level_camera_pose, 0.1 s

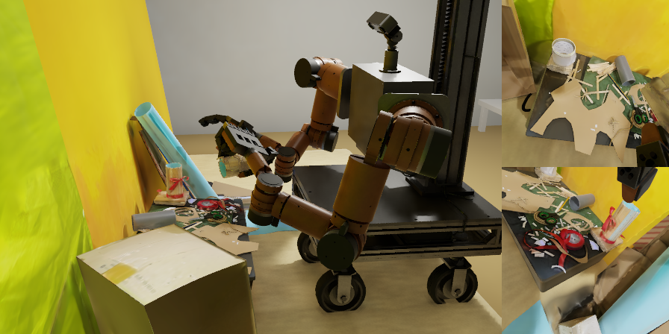R -147 694 2195, -69 59 -42, 42 -15 -90, 150, tips -94 -46 167, -184 -207 115, -161 -231 111, -37 -91 42, -19 -109 35. L -55 623 1707, -34 91 24, -74 -42 52, 53, tips -91 68 154, -118 141 147, -89 154 146, -37 91 42, -19 109 34. Camera 911, 0 34 94, 100 0 0
R463674799431559458542485410150t500500500i500500500m500500500r500500500l500500500 L486656677466591524426458552053t500500500i500500500m500500500r500500500l500500500

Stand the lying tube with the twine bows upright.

R447661781442554440562481424150l500500499 L486656677466591524425458552050r500500501
